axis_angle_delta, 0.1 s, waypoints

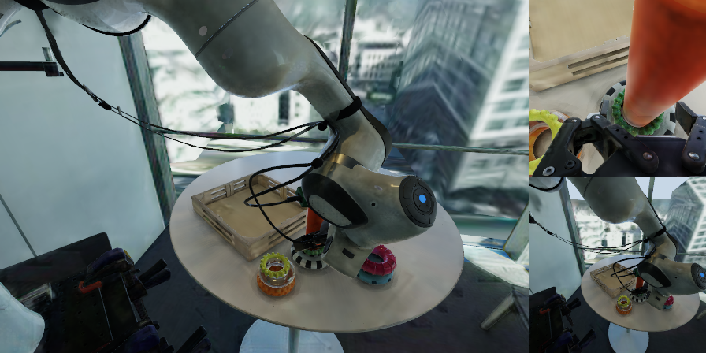R 604 -142 48, 20 62 -76, 95 -31 -1, 81. Camera 207 -444 489, 55 69 -47, 78 -62 0

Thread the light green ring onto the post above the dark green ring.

position: -1.0 -2.4 1.5; gripper: 8.1
